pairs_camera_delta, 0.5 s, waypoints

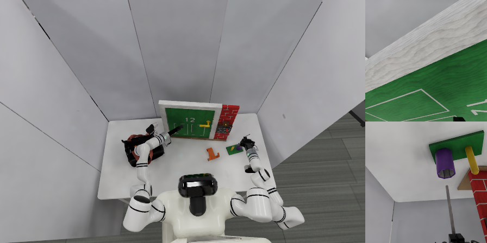R 404 111 1282, 2 -52 86, -100 0 3, 5. L -11 37 1275, 65 -36 67, 55 -39 -74, 0. Camera 1371, -2 -49 -87

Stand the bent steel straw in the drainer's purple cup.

R: position x=+1 y=+24 z=+41 rotation rx=-1.3 ry=-1.4 rz=+0.5 grip=-5 | L: position x=+0 y=+0 z=+0
